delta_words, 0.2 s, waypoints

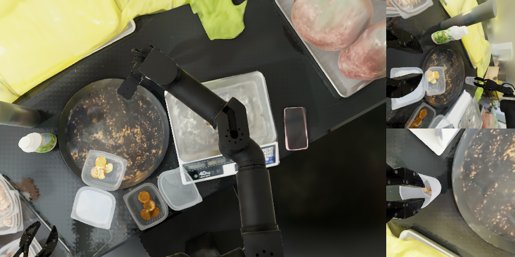R -160 1319 285, -9 98 15, -81 -16 56, 22. L -457 1180 -248, 22 58 79, 96 0 -27, 43. Camera 1396, 0 100 5, 100 0 0

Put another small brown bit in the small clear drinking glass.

R right 1 up 8 near 3 tipaway 0 close 1 L right 0 tipaway 0 open 1
